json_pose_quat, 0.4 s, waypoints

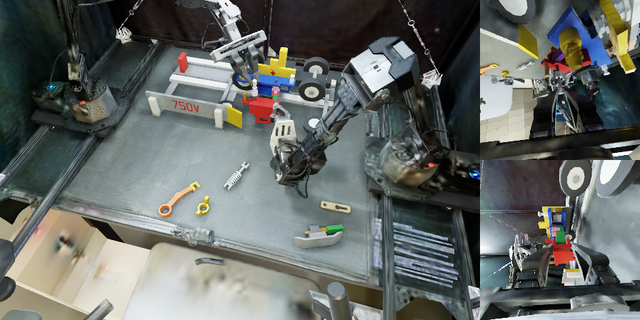R 57 -102 97, 96 27 1, 1 -2 -100, 38. L 77 -29 182, -44 -54 -72, 70 -71 10, 10. Camera -563 -161 708, 57 15 -81, 25 -97 -1
{"right": {"position": [0.057, -0.102, 0.097], "rotation": [0.560, -0.567, 0.417, -0.436], "gripper": 0.038}, "left": {"position": [0.077, -0.029, 0.182], "rotation": [0.183, 0.864, 0.336, -0.328], "gripper": 0.010}}

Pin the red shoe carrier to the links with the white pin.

{"right": {"rotation": [0.560, -0.567, 0.417, -0.437], "gripper": 0.025}, "left": {"position": [0.074, -0.029, 0.170], "rotation": [0.179, 0.866, 0.332, -0.328], "gripper": 0.000}}
